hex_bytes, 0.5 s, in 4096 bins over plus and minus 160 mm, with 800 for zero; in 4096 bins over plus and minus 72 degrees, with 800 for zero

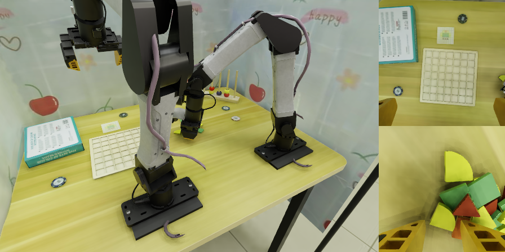R 4 455 633, -9 97 21, 20 -19 96, 34. L -250 163 552, -25 88 40, 87 2 50, 94. Camera 474, 0 56 83, 100 0 0

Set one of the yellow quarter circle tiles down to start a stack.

7E780B7F97F97FC7F9A6E800800800800800800000
